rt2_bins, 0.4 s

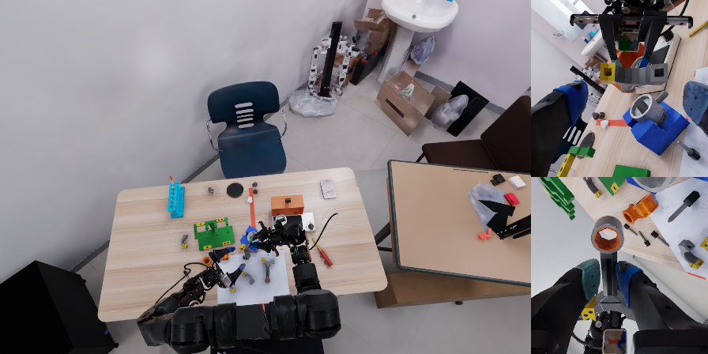R 300 9 140, 10 86 -49, -62 -33 -71, 13. L 241 59 166, 48 -87 1, -61 -35 -71, 75. Camera -42 -37 1251, 50 -3 -87, -11 -99 -2

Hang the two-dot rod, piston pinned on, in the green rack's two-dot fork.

0 128 128 128 128 128 128 255 134 121 128 129 128 126 48
